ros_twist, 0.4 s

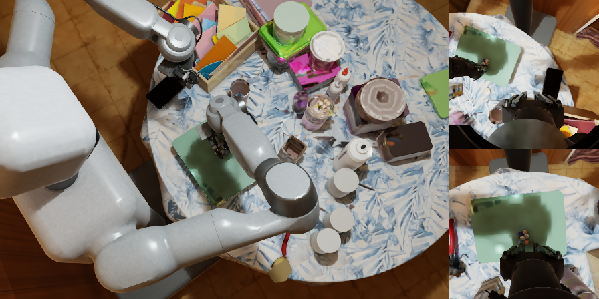R 378 -13 70, 1 1 -100, 12 99 1, 20. L 380 188 175, 0 0 -100, -35 94 0, 20. Camera 150 -333 1393, 16 22 -96, 81 -59 0

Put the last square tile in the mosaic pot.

right_twist: {linear: {x: -0.006, y: 0.001, z: -0.004}, angular: {x: 0.00, y: 0.01, z: -0.01}}
right_gripper: {position: 0.005}
left_twist: {linear: {x: 0.000, y: 0.000, z: 0.000}, angular: {x: 0.00, y: 0.00, z: 0.00}}
left_gripper: {position: 0.019}
